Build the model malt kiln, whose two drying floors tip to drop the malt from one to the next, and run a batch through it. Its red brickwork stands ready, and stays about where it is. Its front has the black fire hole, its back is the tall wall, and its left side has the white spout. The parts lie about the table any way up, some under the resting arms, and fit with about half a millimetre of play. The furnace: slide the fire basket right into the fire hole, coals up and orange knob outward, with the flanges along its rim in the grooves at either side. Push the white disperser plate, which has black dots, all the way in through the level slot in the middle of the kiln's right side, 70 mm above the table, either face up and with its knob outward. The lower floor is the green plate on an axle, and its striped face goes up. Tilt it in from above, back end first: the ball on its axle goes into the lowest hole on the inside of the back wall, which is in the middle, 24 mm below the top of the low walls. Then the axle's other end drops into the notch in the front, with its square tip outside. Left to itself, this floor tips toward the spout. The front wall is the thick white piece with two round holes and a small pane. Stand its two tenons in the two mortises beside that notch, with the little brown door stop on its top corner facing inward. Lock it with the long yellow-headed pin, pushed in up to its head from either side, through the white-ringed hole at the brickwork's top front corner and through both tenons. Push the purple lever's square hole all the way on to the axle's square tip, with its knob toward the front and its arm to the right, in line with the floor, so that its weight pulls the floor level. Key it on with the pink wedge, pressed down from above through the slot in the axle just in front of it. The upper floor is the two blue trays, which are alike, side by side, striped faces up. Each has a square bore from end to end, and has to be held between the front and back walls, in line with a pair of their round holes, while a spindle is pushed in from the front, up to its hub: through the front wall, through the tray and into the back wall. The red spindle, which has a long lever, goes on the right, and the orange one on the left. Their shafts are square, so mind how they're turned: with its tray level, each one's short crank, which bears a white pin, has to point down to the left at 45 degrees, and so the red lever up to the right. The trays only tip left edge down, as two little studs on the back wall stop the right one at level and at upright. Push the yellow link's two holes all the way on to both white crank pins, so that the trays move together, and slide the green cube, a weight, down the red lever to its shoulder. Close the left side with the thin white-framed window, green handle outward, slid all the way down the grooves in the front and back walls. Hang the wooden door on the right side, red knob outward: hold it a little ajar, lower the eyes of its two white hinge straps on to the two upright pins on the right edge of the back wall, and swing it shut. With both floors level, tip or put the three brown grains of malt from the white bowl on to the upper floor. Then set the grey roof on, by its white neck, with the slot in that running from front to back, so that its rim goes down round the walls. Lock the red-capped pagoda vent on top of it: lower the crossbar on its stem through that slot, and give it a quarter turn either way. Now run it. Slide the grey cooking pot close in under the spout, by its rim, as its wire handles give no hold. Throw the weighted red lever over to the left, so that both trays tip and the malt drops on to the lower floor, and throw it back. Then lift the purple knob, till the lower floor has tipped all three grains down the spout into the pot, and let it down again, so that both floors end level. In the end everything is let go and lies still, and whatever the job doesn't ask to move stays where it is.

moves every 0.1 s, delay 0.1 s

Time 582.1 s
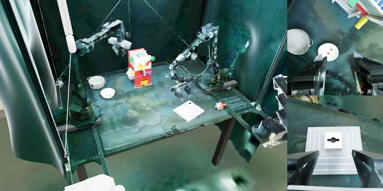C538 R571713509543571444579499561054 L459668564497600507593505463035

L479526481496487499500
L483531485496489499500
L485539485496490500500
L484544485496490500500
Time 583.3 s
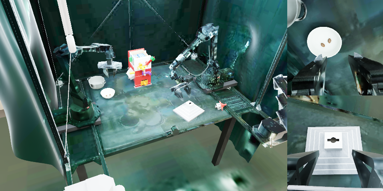C538 R571713509543571444579499561054 L445702548501600502600499497035

L490538488497494501500
L490534489496495501500
L492527491496497502500
L493525492496498502500
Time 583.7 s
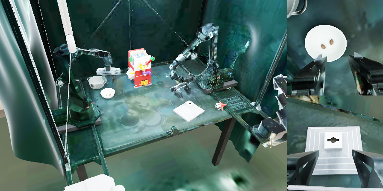C538 R571713509543571444579499561054 L443710545503600502600497503035

L494524493496499502500
L494524494495499502500
L494522494495499503500
L494521494496499503500
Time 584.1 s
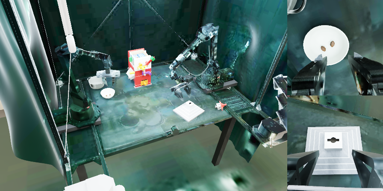C538 R571713509543571444579499561054 L443714545503600502600497503035

L495520494496499502500
L495520494496499502500
L495519494496499503500
L494516494496500503500
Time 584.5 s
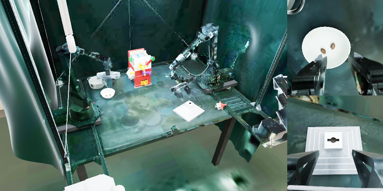C538 R571713509543571444579499561054 L443717545503600502600497504036

L495513494496500502500
L495512493496500502500
L495511493496500503500
L495511494496500503500
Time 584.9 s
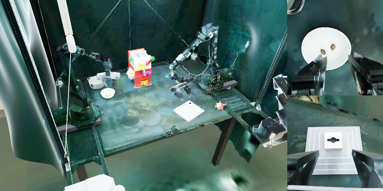C538 R571713509543571444579499561054 L443718545502600502600497504036

L496509495496500502500
L497505497
L497503498
L499501499
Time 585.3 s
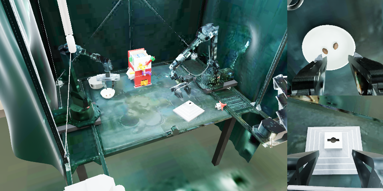C538 R571713509543571444579499561054 L442720543501600499600499505036

hold
hold
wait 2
L500503500500500500486
L500506501501500500486
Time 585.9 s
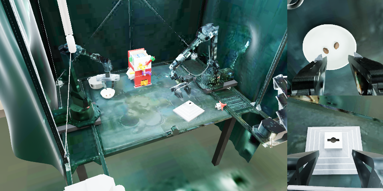C538 R571713509543571444579499561055 L442720543501600498600499505030

L500507501501500500492
L500508500
L500508500
L500508499
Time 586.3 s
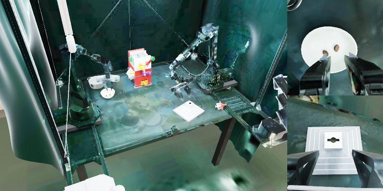C538 R571713509543571444579499561055 L442723544501600499600499504023

L500508500
L499508500
L500507501
L500507500
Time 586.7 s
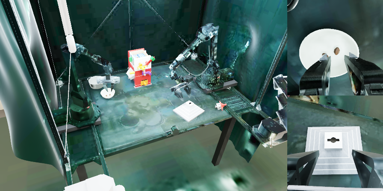C538 R571713509543571444579499561055 L442726544501600499600499504023

L499508500
L499508500
L499508500
L499508500
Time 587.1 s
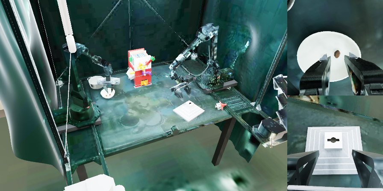C538 R571713509543571444579499561055 L442728544501600499600499504023

L499508500
L500509500
L500506500
L500505500
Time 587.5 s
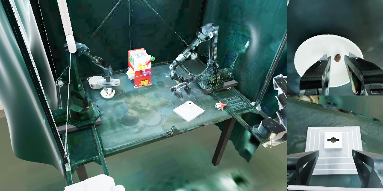C538 R571713509543571444579499561055 L442731544501600499600499504023

L499507500
L499506499
L499503500
hold
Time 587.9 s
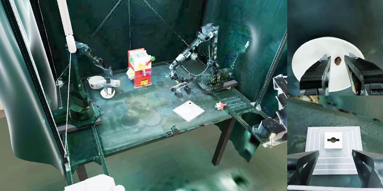C538 R571713509543571444579499561055 L442733544501600499600499504023

hold
hold
L500500500500500500477
L500500499500500500477
L499500499500500500491
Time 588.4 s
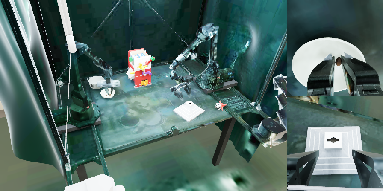C538 R571713509543571444579499561055 L442733544501600499600499504010

L500500499500500500491
L500500500500500500491
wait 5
L500492500
L499485500
L501472501
L503461504
